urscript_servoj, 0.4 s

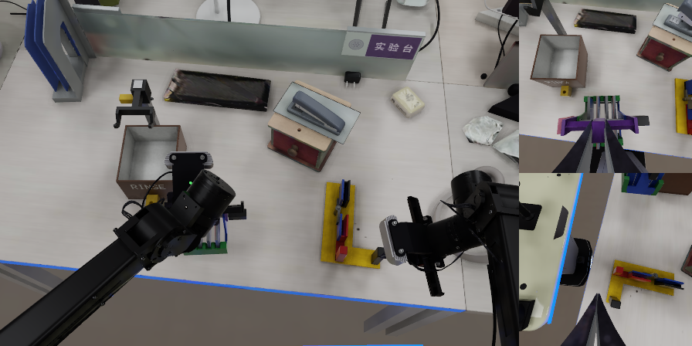R joints -9 80 69 -88 -38 -107, 215 -231 173, -4 63 -78, 100 6 0, 0. L joints -43 85 82 -58 -27 -39, 310 116 221, 61 3 -79, 3 -100 -1, 14. Camera 1 0 953, 44 0 -90, -1 -100 -1
servoj([-0.1606, 1.4028, 1.2072, -1.5324, -0.6658, -1.8622]) # right
rq_move(255) # right
servoj([-0.7542, 1.4799, 1.4392, -1.0187, -0.4776, -0.6811]) # left
rq_move(214) # left

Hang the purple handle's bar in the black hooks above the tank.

servoj([-0.5495, 1.3944, 1.5766, -1.1223, -0.3737, -0.4707]) # left
rq_move(255) # left
